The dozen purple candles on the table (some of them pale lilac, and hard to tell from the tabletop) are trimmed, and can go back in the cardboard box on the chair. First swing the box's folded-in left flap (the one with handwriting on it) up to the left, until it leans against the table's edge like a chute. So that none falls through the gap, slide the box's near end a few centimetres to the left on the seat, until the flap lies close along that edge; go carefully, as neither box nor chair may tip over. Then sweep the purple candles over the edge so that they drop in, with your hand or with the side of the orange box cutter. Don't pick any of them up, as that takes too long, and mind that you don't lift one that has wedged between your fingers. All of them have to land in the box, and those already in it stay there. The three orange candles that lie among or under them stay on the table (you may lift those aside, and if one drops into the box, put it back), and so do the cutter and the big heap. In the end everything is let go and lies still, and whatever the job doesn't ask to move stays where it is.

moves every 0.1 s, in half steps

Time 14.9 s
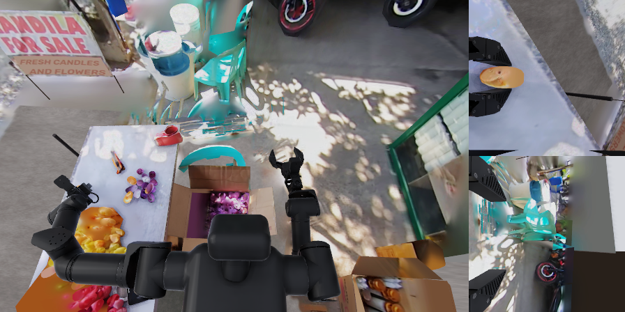C559 R557752415490524597599500511108e562751267 L294789373451579536563504577040e362695283

L492520506
L496506508e506524500
L502504506e504516498
L504504500
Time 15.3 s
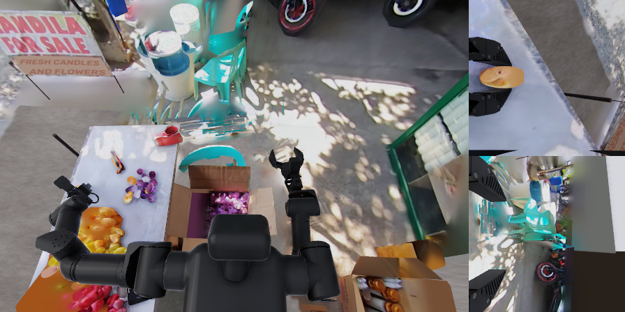C559 R557752415490524597599500511108e562751267 L293791374450578537563503578039e363699283

L504504500
L504504500
L506504500
L504502500
L504502500
L504502500498502500514
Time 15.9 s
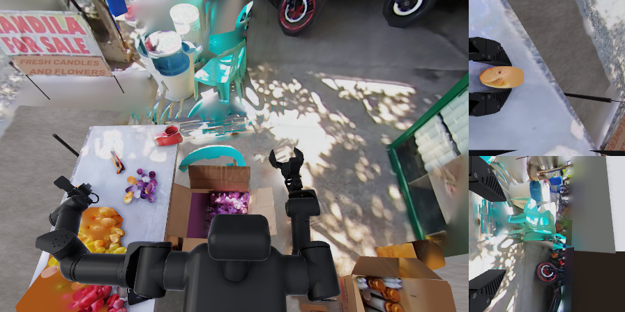C559 R557752415490524597599500511108e562751267 L293791374450579537563503578040e363699283

L504502500498502500513
L502500502500500500510
L494492506
L496492504
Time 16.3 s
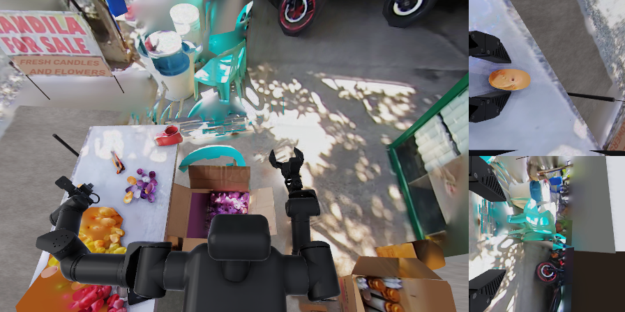C559 R557752415490524597599500511108e562751267 L294792374451579536563504577050e363699283

L496496502
L498498500
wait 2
L514476490
L526454480
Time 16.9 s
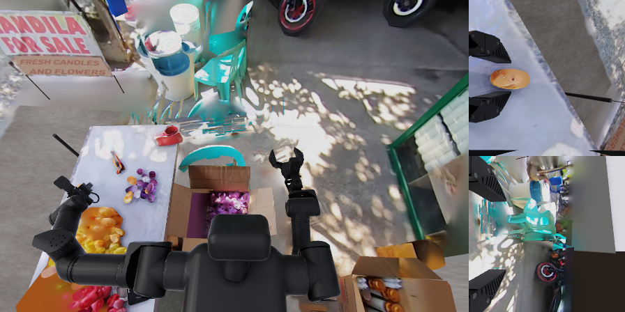C559 R557752415490524597599500511108e562751267 L295787373451579537562502579050e362693282

L540436479
L554436477494504502500
L562460479488524500500
L564486481484540496500
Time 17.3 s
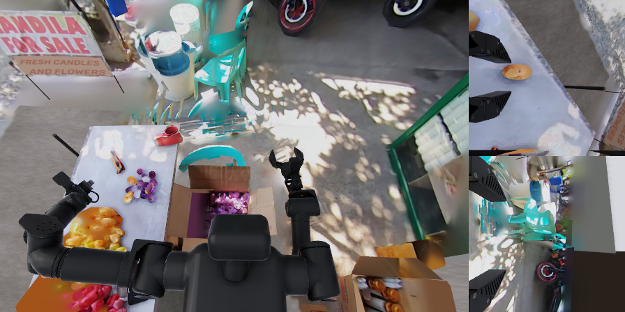C559 R557752415490524597599500511108e562751267 L305775371455580539570505571050e362668283

L572502477480552496500
L582504481478560496500
L586510477476562496500
L586508479476562496500
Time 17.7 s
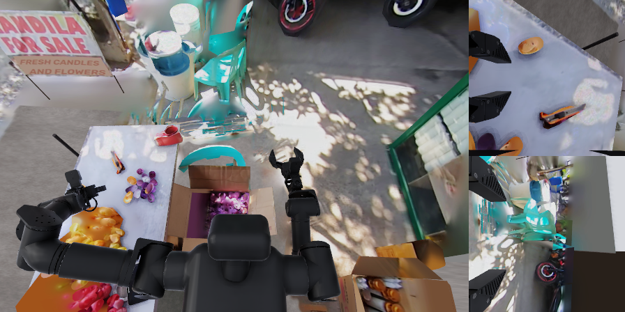C559 R557752415490524597599500511108e562751267 L323775368476588542594510532050e364658285

L586506479476562494500
L586504483476564494500
L584504483476564496500
L586506483478562494500
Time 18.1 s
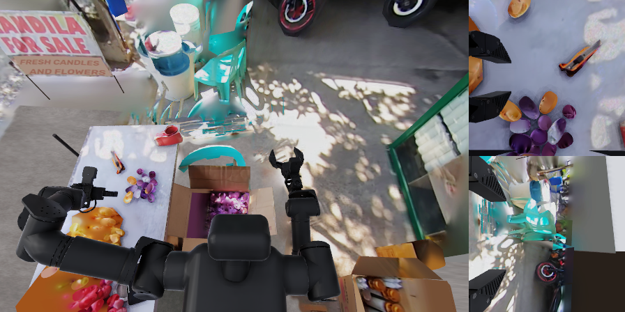C559 R557752415490524597599500511108e562751267 L341776364498595532598508483050e368653290

L582506483480558494500
L576504485480554496500
L556502491486540498500
L540502495490528498500
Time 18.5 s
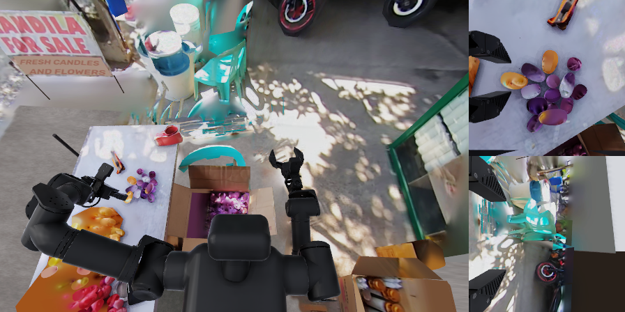C559 R557752415490524597599500511108e562751267 L354777362509598519587501451050e370652295

L520504494494514498500
L506502500
hold
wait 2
L496522498500506500500
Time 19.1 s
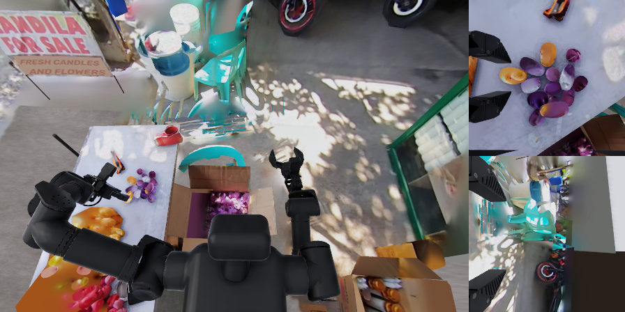C559 R557752415490524597599500511108e562751267 L356777362511598518584500446050e370653297

L492544500500512500500
L496550500500510500500
L498540504500506500500
L502534506
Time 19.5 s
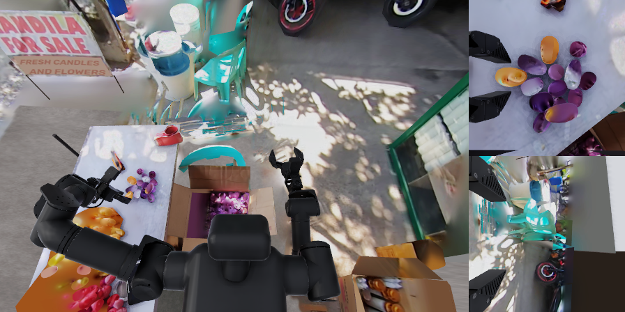C559 R557752415490524597599500511108e562751267 L355786362512598517581500441050e369660299

L504534506
L504532506
L504532506
L502520504500500500477
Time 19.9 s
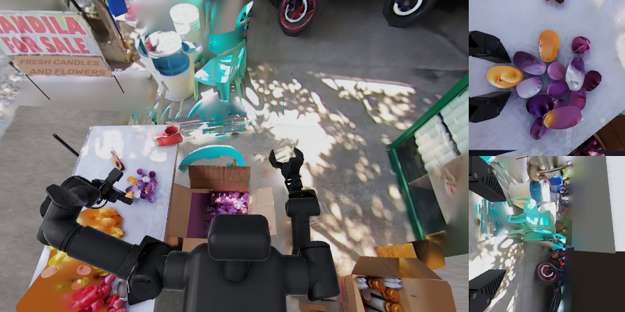C559 R557752415490524597599500511108e562751267 L356792363512598517581500441048e368665300

L500506502500500500477
L498498504500500500482
L500500502500500500485
L500500502500500500485
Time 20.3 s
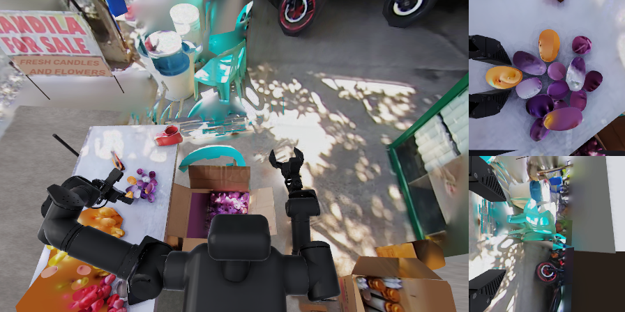C559 R557752415490524597599500511108e562751267 L356793363512598516581500441043e368665301

L500500500500500500485
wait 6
L500478500
L500456500
L496434506
